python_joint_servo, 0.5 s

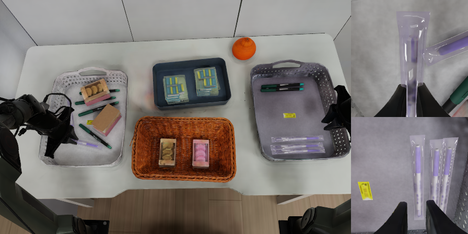R joints -28 104 -67 13 66 55, 283 -412 109, -4 25 -97, -100 3 5, 15. L joints 22 109 -58 -11 48 -46, 291 375 41, -6 -18 -98, 96 -27 -1, 8. Camera -2 1 864, 40 4 -92, -3 -100 -6
right.servo_j([-0.496, 1.823, -1.164, 0.234, 1.146, 0.969])
right.gripper.move(0.015)
left.servo_j([0.380, 1.910, -1.014, -0.198, 0.832, -0.802])
left.gripper.move(0.008)

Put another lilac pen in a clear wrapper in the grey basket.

left.servo_j([0.383, 1.888, -1.034, -0.182, 0.855, -0.809])
left.gripper.move(0.000)
